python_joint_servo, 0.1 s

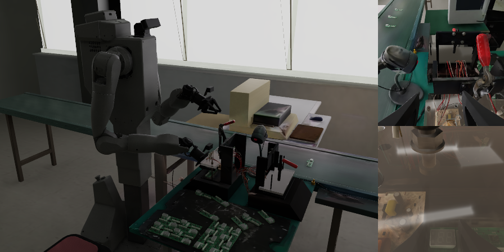R joints 9 -5 25 97 -16 -18 -38, 543 -89 96, 88 -18 -45, -19 -98 1, 34. L joints 3 11 -32 -128 30 54 -41, 523 3 391, 90 -18 -39, -20 -98 -1, 46. Camera 947 -1665 931, -31 89 -34, 94 33 0
right.servo_j([0.159, -0.088, 0.440, 1.685, -0.280, -0.307, -0.664])
right.gripper.move(0.034)
left.servo_j([0.057, 0.184, -0.559, -2.241, 0.527, 0.948, -0.710])
left.gripper.move(0.046)

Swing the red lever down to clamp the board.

right.servo_j([0.206, -0.107, 0.450, 1.745, -0.275, -0.317, -0.660])
left.servo_j([0.129, 0.099, -0.628, -2.148, 0.496, 0.936, -0.743])
left.gripper.move(0.045)
